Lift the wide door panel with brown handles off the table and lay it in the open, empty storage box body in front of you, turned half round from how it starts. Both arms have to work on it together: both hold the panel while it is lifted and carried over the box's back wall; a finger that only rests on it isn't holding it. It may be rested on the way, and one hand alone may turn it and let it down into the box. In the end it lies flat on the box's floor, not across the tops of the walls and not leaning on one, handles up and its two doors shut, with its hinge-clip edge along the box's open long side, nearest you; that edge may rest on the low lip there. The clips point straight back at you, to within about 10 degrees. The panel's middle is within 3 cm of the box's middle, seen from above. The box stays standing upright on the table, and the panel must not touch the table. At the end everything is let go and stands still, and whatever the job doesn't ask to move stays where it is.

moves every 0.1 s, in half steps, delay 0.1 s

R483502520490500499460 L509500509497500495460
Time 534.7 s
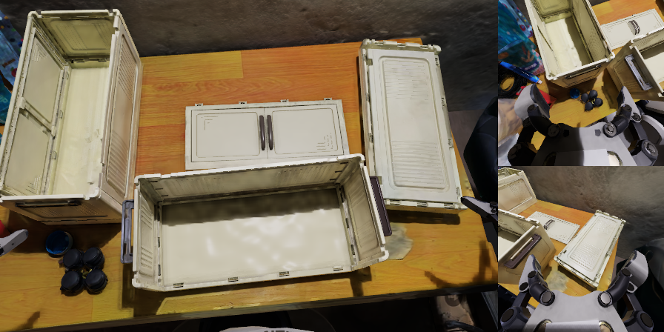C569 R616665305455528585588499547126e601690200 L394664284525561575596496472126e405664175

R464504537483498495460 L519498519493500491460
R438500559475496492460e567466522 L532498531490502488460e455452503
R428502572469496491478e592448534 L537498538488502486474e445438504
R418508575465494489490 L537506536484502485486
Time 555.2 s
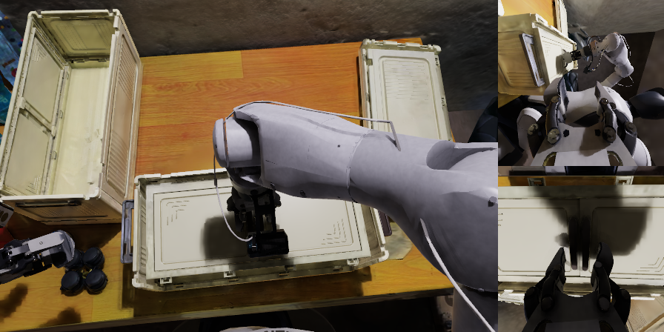C569 R506689286505597474401503490041e556584267 L430654273589511544512401501050e389632169

R504614488502498500490
R501614490
R501612494
R500586500e494574529
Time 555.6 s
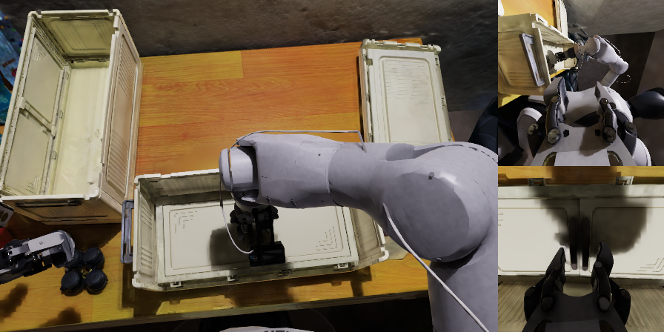C569 R506711286505597477401502489041e554596273 L430654273589511544512401501050e389632169

R501562504e501558520
R497538504
R498528502
R500518500
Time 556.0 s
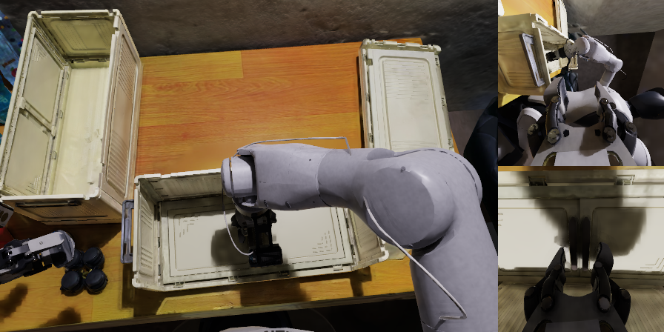C569 R506722286505597476401503489040e553606276 L430654273589511544512401501050e389632169

R498514498
R498512498
R500512498
R500514500
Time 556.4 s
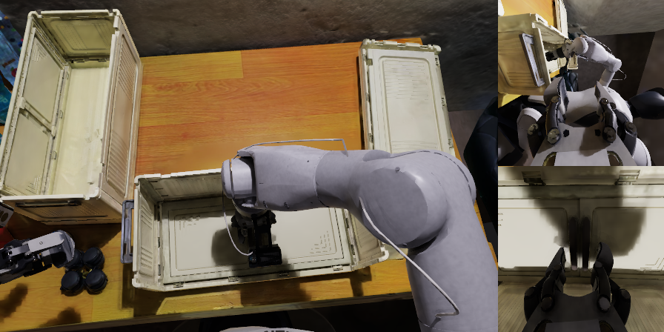C569 R506725286505597476401502490040e552608277 L430654273589511544512401501050e389632169

R500514500
R500510498
R500504498e507510505
hold
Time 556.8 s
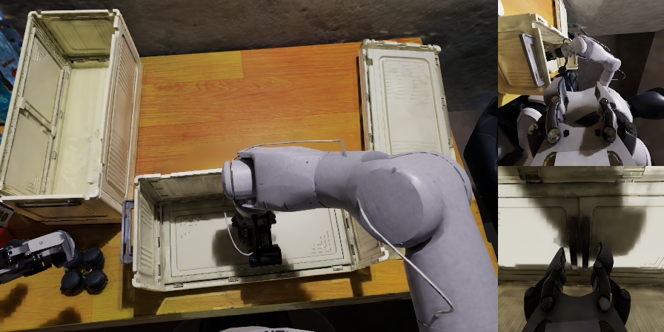C569 R506726287505597476401503489040e552609277 L430654273589511544512401501050e389632169

R499502496
R499502496
R498502498
hold
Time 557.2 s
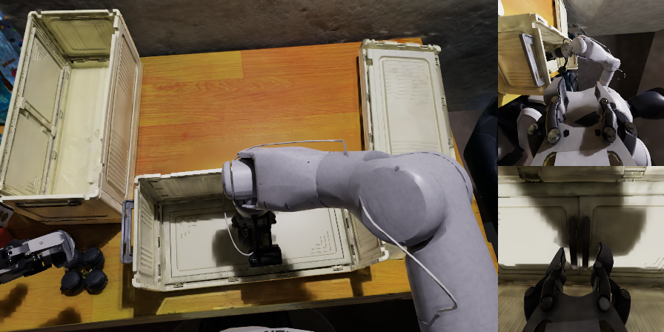C569 R506727287505597476401503489040e553610278 L430654273589511544512401501050e389632169

hold
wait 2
R500500500500500500528
R500500500500500500528
R500500500500500498525
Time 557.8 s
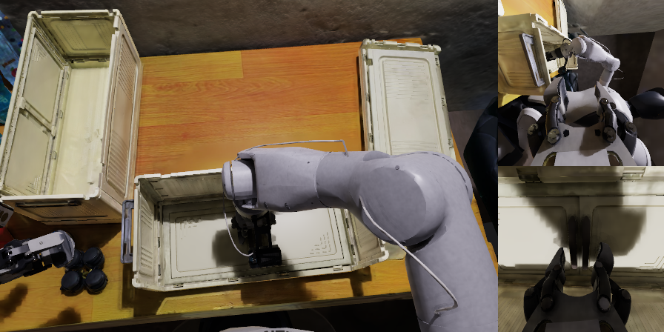C569 R506726286505597476401502489060e553610278 L430654273589511544512401501050e389632169

R502500500500500498507
hold
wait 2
R501478496
R501456494
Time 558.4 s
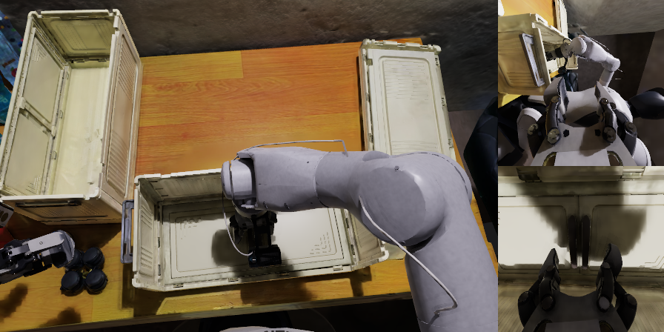C569 R506726286506597476401503489067e553608277 L430654273589511544512401501050e389632169

R497422493
R499402492
R498392490
R498394488
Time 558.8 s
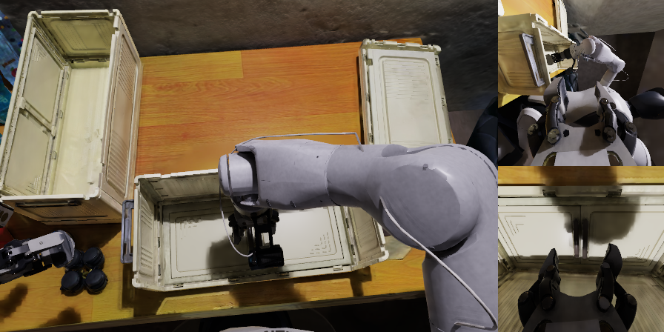C569 R506711284506597475401503489067e556599275 L430654273589511544512401501050e389632169

R498414490
R499434494
R501466496
R498486500e496482487
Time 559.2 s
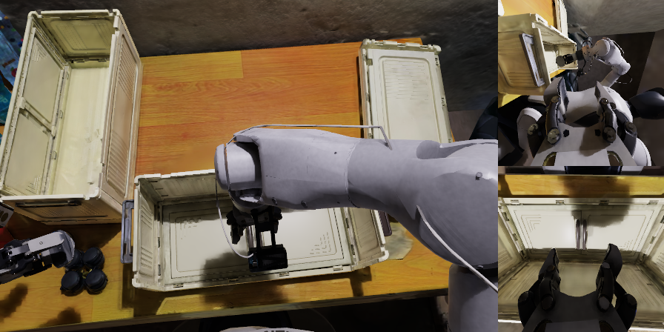C569 R506696282506597476401503489067e559588270 L430654273589511544512401501050e389632169

Re493490493
hold
hold
hold
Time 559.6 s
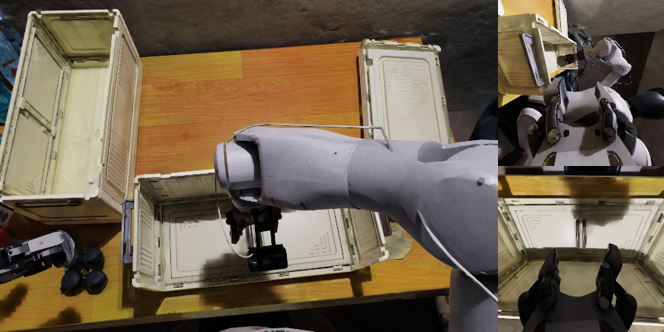C569 R506695282506597476401503489067e558587269 L430654273589511544512401501050e389632169

hold
hold
hold
hold
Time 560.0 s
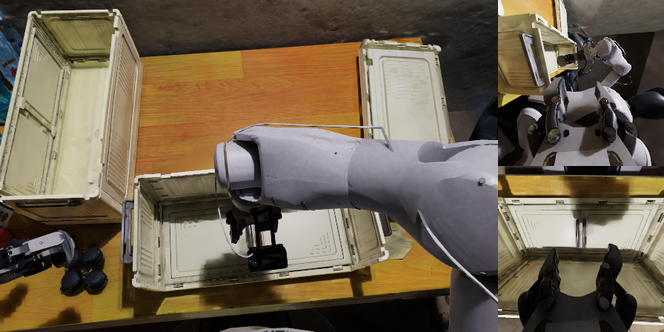C569 R506695282506597476401503489067e558586269 L430654273589511544512401501050e389632169

hold
hold
hold
hold
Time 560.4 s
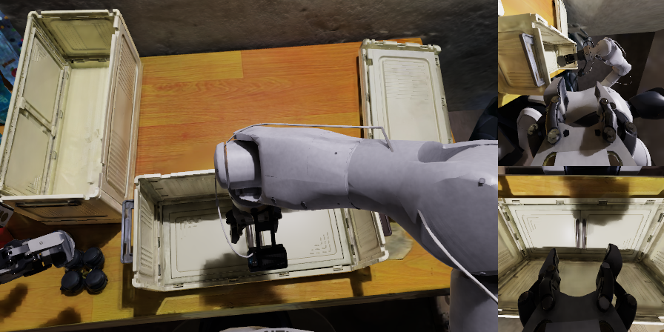C569 R506695282506597476401503489067e558586269 L430654273589511544512401501050e389632169

hold
hold
hold
hold
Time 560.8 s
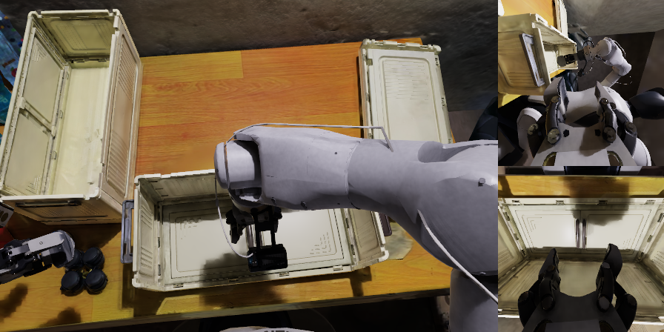C569 R506695282506597476401503489067e558586269 L430654273589511544512401501050e389632169

done
